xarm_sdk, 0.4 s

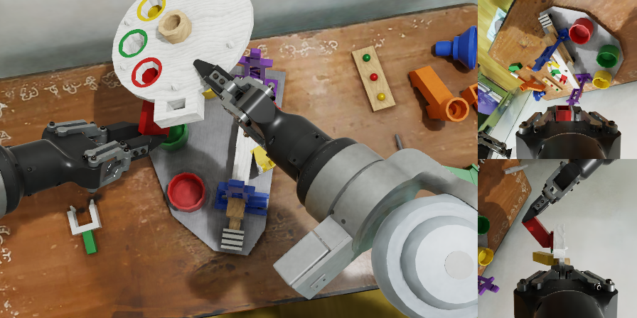R 529 41 319, 68 63 -38, 18 35 92, 8. L 485 107 234, 40 -68 -61, 58 71 -40, 25. Camera 308 -7 864, 23 2 -97, 0 -100 -2
right.set_servo_cartesian([529.4, 41.4, 319.2, 112.3, 7.0, 135.8])
right.set_gripper_position(67)
left.set_servo_cartesian([485.2, 106.5, 234.4, -146.7, 42.7, 164.8])
left.set_gripper_position(207)

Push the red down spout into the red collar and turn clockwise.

right.set_servo_cartesian([529.3, 41.7, 319.8, 112.3, 7.0, 135.8])
right.set_gripper_position(0)
left.set_servo_cartesian([484.4, 105.1, 230.1, -146.9, 42.0, 166.2])
left.set_gripper_position(0)
